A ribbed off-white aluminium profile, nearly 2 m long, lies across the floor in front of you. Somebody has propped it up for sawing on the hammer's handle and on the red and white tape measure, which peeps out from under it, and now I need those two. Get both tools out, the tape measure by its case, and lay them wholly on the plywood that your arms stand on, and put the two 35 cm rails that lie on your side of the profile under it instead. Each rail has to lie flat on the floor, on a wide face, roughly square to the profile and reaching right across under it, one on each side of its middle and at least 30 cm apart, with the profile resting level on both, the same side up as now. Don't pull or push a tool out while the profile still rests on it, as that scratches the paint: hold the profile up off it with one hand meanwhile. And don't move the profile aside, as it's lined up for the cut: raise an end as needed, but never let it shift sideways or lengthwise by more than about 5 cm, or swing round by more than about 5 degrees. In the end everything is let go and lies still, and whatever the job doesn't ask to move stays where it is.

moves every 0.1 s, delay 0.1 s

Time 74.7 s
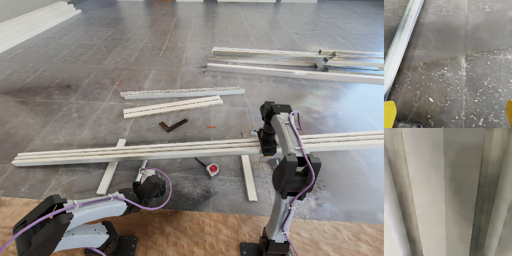C547 R585667372516599503497503400064 L452704348498566575600501502092

R500500503 L530476512515491495500
R500500503 L530477511514491496500
R499500503 L533479510513492498500
R500500503 L541482507512494500500
R500500503 L530483505511494501500
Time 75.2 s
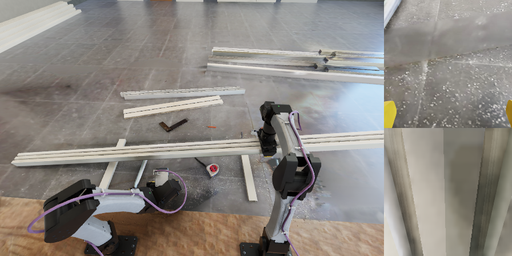C547 R585667372516599503497503400064 L468704349498561579600499502092

R500500503 L527484504511493502500
R500500503 L526486503511493504500
R500500503 L533488502511493506500
R500500503 L535487501512494505500
R499500503 L535486502513493505500
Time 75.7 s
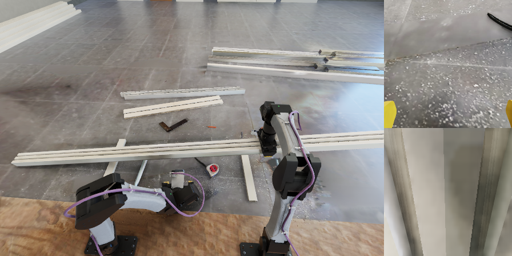C547 R585667372516599503497504400064 L485705349498558582600500502092

R499500502 L533485502513493505500
R499500502 L520484503512494505500
L519484503512494505500
L522484503513494505500
L534485504514495505500
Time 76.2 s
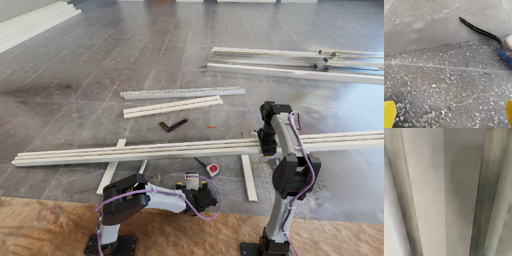C547 R585667372516599503497504400064 L500705349496553585600501504092

L525485502513496504500
L522486504513496505500
L524487508514495505500
L531489510514495505500
L523489507513496505500
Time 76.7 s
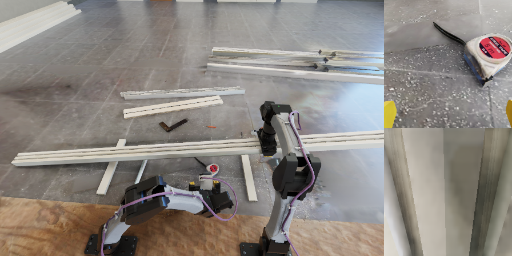C547 R585667372516599503497504400064 L515707351495547588600500505092

L517489506513497506500
L512488507512497506500
L514488509512497506500
L511489508511497506500
L508488507511497507500
